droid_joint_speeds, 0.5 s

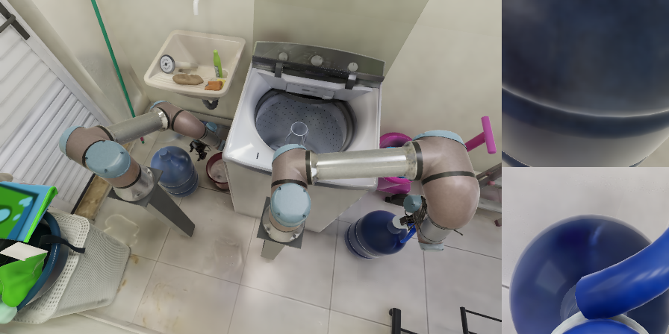R joints 10 -18 83 -155 -90 -99, 247 -936 574, 0 0 -100, -34 94 0, 67. L joints 75 31 36 -124 -72 10, 497 390 213, -43 42 -80, 53 84 16, 87. Camera -240 -242 1788, 43 11 -89, 26 -97 0

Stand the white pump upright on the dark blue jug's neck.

[0.00, 0.02, -0.01, -0.01, 0.00, 0.00, 0.70, 0.00, 0.00, 0.00, 0.00, 0.00, 0.00, 0.00]
